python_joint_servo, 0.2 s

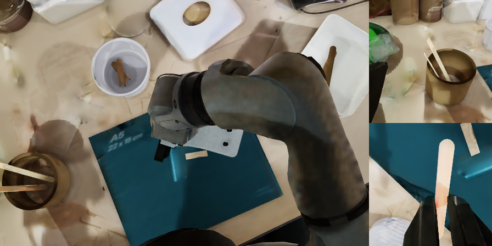R joints -131 -27 124 -1 -36 -42 18, 232 -31 82, 4 -1 -100, -75 66 -4, 8. L joints 11 18 79 -40 -23 50 -82, 156 293 182, 92 -31 -25, -31 -95 3, 82. Camera 139 -50 856, 13 2 -99, -41 -91 -7
right.servo_j([-2.287, -0.480, 2.164, -0.025, -0.624, -0.729, 0.322])
right.gripper.move(0.008)
left.servo_j([0.188, 0.316, 1.385, -0.691, -0.398, 0.868, -1.425])
left.gripper.move(0.082)

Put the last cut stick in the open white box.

right.servo_j([-2.301, -0.586, 2.223, 0.002, -0.616, -0.769, 0.310])
right.gripper.move(0.000)
